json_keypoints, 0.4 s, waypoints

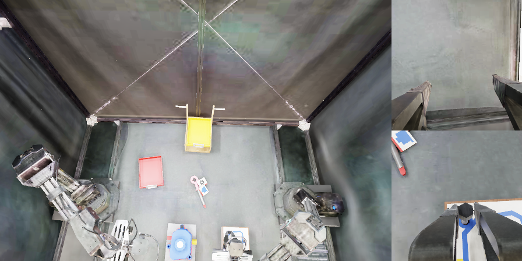R -136 -135 101, 85 -1 -53, -1 -100 0, 12. L -180 247 197, -1 -19 -98, -100 3 0, 57. Camera -167 16 1135, 44 0 -90, 2 -100 1
{"right": {"points": [-238.0, -133.6, 164.4, -136.1, -118.7, 100.8, -136.6, -151.0, 100.6]}, "left": {"points": [-178.5, 270.3, 314.6, -218.5, 248.3, 197.1, -141.2, 245.6, 196.7]}}

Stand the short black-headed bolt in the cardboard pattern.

{"right": {"points": [-238.0, -134.0, 150.8, -136.1, -125.5, 87.2, -136.4, -145.5, 87.1]}, "left": {"points": [-178.5, 270.3, 314.8, -218.8, 248.4, 197.3, -140.8, 245.9, 196.9]}}
